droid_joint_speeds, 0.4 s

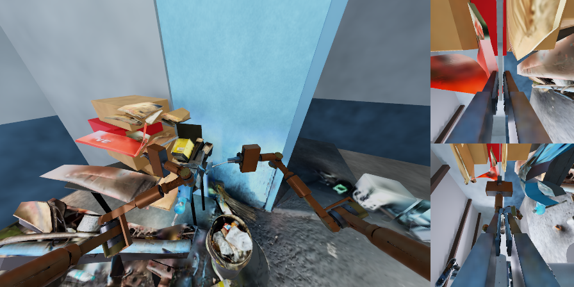R joints 145 -73 -101 -63 119 79 17, 617 -103 348, -13 99 1, 0 1 -100, 4. L joints 32 95 -44 -77 60 125 21, 657 346 370, 54 84 -1, -4 1 -100, 4. Base. Camera 109 -2 739, 87 -4 -49, -4 -100 0

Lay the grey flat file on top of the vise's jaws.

[0.00, 0.00, 0.00, 0.00, 0.00, 0.00, 0.00, 1.00, 0.10, -0.03, 0.11, -0.37, -0.01, -0.12, 0.10, 1.00, 0.000, 0.000, 0.000]
